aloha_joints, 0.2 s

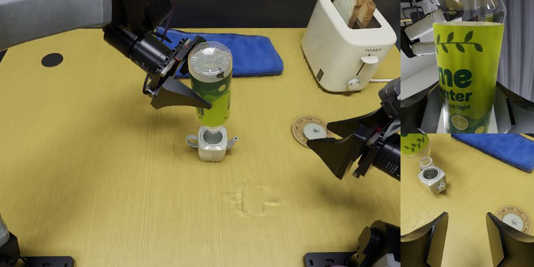R joints -22 16 17 -23 -59 -19, 197 -236 169, 76 63 -18, 64 -77 0, 52. L joints -32 114 96 -65 65 -88, 245 -40 232, -43 -80 -42, 83 -53 16, 62. Camera -77 -10 569, 57 -2 -82, -2 -100 1
[-0.556, 1.994, 1.674, -1.127, 1.132, -1.535, 0.71, -0.375, 0.275, 0.298, -0.393, -1.036, -0.323, 0.60]

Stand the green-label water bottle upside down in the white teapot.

[-0.558, 1.995, 1.655, -1.111, 1.128, -1.540, 0.25, -0.375, 0.275, 0.298, -0.393, -1.036, -0.323, 0.60]
